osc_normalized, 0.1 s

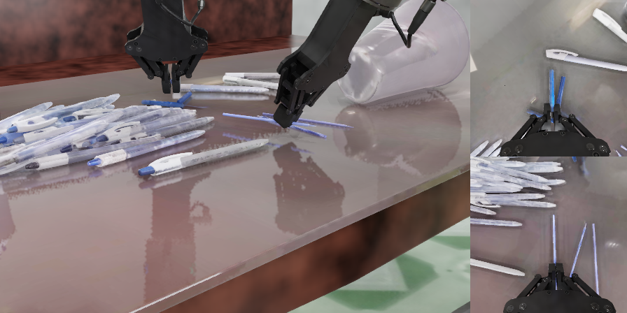R 288 92 17, 50 15 -86, 27 -96 -1, 1. L 475 96 22, 31 -27 -91, -64 -77 1, 4. Camera -132 496 160, 74 -60 -30, -63 -77 -1

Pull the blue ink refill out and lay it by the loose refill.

[0.003, -0.002, 0.000, 0.000, 0.000, 0.000, 1.00, 0.000, 0.000, 0.000, 0.000, 0.000, 0.000, 1.00]
